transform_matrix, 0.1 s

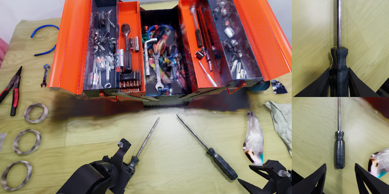R 245 -197 104, 40 32 -86, 63 -78 0, 51. L 252 149 28, 10 -44 -89, -48 -81 35, 30. Camera 289 93 556, 40 0 -92, 1 -100 0
right matrix: 0.669 0.627 0.399 0.245 0.538 -0.779 0.322 -0.197 0.513 0.000 -0.858 0.104; gripper: 0.051
left matrix: 0.874 -0.477 0.098 0.252 -0.391 -0.807 -0.442 0.149 0.289 0.348 -0.892 0.028; gripper: 0.030

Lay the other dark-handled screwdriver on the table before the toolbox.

right matrix: 0.669 0.627 0.399 0.245 0.539 -0.779 0.321 -0.197 0.513 0.000 -0.859 0.104; gripper: 0.052
left matrix: 0.874 -0.476 0.097 0.252 -0.391 -0.808 -0.441 0.149 0.289 0.347 -0.892 0.028; gripper: 0.043
